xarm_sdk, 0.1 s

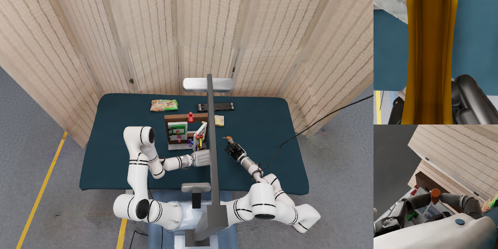R 410 -208 187, 62 62 48, 65 -5 -76, 13, tips 14 96 114, 5 114 148, -8 78 94, -25 82 77, -43 76 77. L 301 -43 165, 15 -2 -99, 3 -100 2, 5, tips 15 98 108, 43 105 137, 34 75 79, 51 74 70, 61 80 51. Camera -129 49 1255, 51 -2 -86, -2 -100 0
right.set_servo_cartesian([410.0, -208.3, 187.1, -57.4, -25.8, -60.5])
right.set_gripper_position(108)
right.move_thumb(14.2, 96.5, 113.7)
right.move_index(4.5, 113.7, 147.9)
right.move_middle(-8.0, 77.6, 94.0)
right.move_ring(-24.7, 81.6, 77.4)
right.move_little(-43.2, 75.6, 77.3)
left.set_servo_cartesian([300.7, -42.8, 165.0, 178.7, -8.8, 1.6])
left.set_gripper_position(40)
left.move_thumb(15.3, 97.7, 108.4)
left.move_index(42.9, 105.5, 136.6)
left.move_middle(34.2, 75.4, 78.6)
left.move_ring(50.9, 74.3, 69.8)
left.move_little(60.9, 80.4, 51.1)

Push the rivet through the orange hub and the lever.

right.set_servo_cartesian([410.0, -208.5, 187.3, -57.4, -25.9, -60.6])
right.set_gripper_position(0)
right.move_thumb(14.2, 96.4, 114.1)
right.move_index(4.5, 113.8, 147.9)
right.move_little(-43.2, 75.6, 77.1)
left.set_servo_cartesian([302.3, -39.8, 163.1, 178.5, -8.8, 1.4])
left.set_gripper_position(0)
left.move_thumb(15.5, 97.6, 108.8)
left.move_index(42.9, 105.4, 136.5)
